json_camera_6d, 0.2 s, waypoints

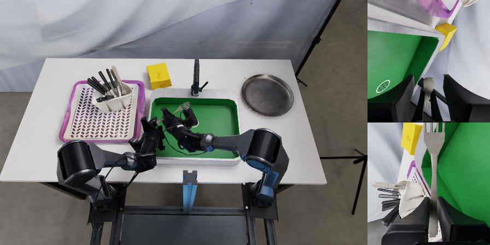R -72 -16 952, -42 -36 84, 39 76 52, 10. L -114 6 952, 10 -59 80, -41 -76 -51, 42. Camera 974, 0 -47 -88
{"right": {"position": [-0.072, -0.016, 0.952], "rotation": [0.818, -0.547, 0.176, 0.395, 0.758, 0.520], "gripper": 0.010}, "left": {"position": [-0.114, 0.006, 0.952], "rotation": [-0.908, 0.276, 0.314, -0.407, -0.756, -0.513], "gripper": 0.042}}

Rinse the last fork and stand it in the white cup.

{"right": {"position": [-0.072, -0.016, 0.952], "rotation": [0.809, -0.558, 0.183, 0.403, 0.754, 0.519], "gripper": 0.000}, "left": {"position": [-0.110, 0.006, 0.952], "rotation": [-0.914, 0.252, 0.319, -0.390, -0.765, -0.513], "gripper": 0.042}}
